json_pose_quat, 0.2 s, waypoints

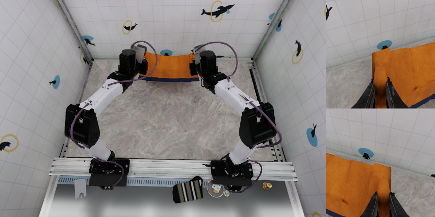R 487 -126 266, 89 21 -39, 27 -96 9, 11. L 481 137 278, 88 -26 -39, -31 -95 -7, 11. Camera -184 -4 949, 49 4 -87, 3 -100 -3
{"right": {"position": [0.487, -0.126, 0.266], "rotation": [0.038, -0.823, -0.138, -0.549], "gripper": 0.011}, "left": {"position": [0.481, 0.137, 0.278], "rotation": [0.059, 0.821, -0.151, 0.547], "gripper": 0.011}}

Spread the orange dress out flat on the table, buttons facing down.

{"right": {"position": [0.421, -0.136, 0.250], "rotation": [-0.005, -0.862, -0.098, -0.497], "gripper": 0.000}, "left": {"position": [0.415, 0.133, 0.244], "rotation": [0.014, 0.865, -0.130, 0.485], "gripper": 0.000}}
